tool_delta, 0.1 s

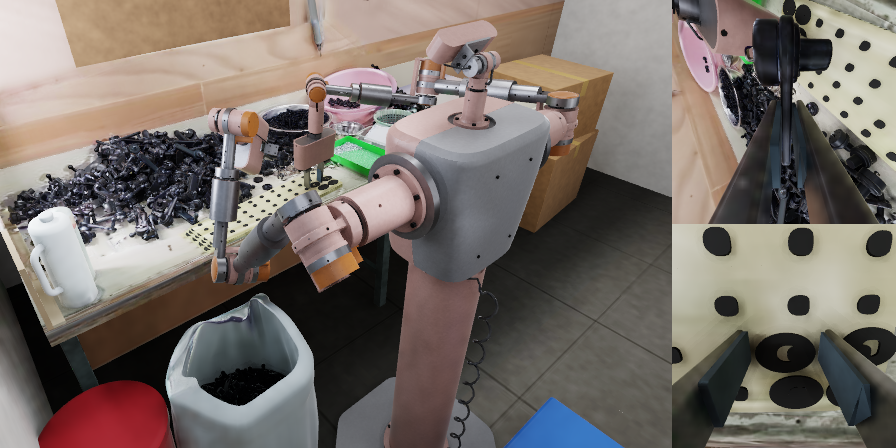R -71 713 1280, -7 99 9, 70 -2 71, 45. L -186 568 1163, 24 64 73, -18 77 -62, 6. Camera 740, 0 56 83, 100 0 0

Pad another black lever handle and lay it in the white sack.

R500500503500500500501 L500500500500500500494
